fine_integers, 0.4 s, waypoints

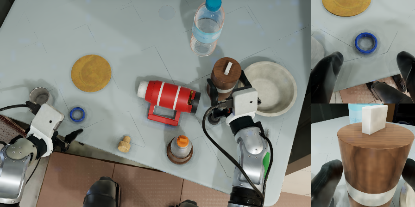R 429 -137 89, 92 38 -9, 38 -92 -1, 60. L 287 208 43, 66 -33 -67, -45 -89 0, 61. Camera 87 -28 937, 30 4 -95, 15 -99 0
42925,-13709,8927,-21025,-4083,-19100,6047,28738,20784,4320,26411,-6221,11666,6087

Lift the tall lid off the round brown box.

42989,-13589,8937,-21039,-4162,-19092,5028,28745,20780,4324,26397,-6231,11688,6038
